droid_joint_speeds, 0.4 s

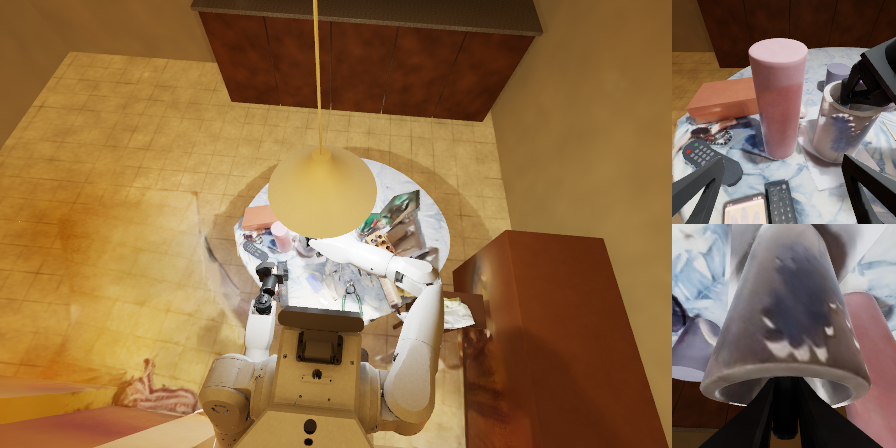R joints -63 -20 93 83 83 36 36, 616 129 152, 41 30 -86, -60 80 -1, 17. L joints -30 3 3 -125 4 26 1, 455 246 211, 94 -1 -34, -1 -100 0, 89. Camera 59 -26 1480, 43 2 -90, 8 -100 2

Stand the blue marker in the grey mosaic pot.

[0.01, 0.00, 0.01, -0.01, 0.02, 0.00, -0.01, 0.69, 0.00, 0.00, 0.00, 0.00, 0.00, 0.00, 0.00, 0.01]
